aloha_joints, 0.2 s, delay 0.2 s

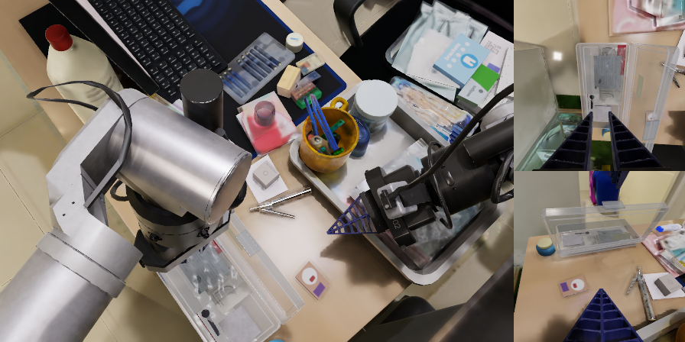R joints -3 -57 49 -133 -39 21 -110, 219 -1 81, 33 83 -45, 94 -33 9, 0. L joints -76 64 -63 -116 85 94 21, 317 184 152, 2 9 -100, -5 -99 -9, 22. Camera 162 203 776, 28 -24 -93, -66 -75 0
[-1.326, 1.108, -1.096, -2.033, 1.483, 1.637, 0.366, 0.22, -0.050, -1.002, 0.860, -2.327, -0.676, 0.373, -1.920, 0.00]

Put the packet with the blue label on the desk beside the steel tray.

[-1.281, 1.055, -1.233, -1.955, 1.355, 1.560, 0.392, 0.21, 0.176, -1.205, 0.791, -2.392, -0.674, 0.142, -1.906, 0.00]
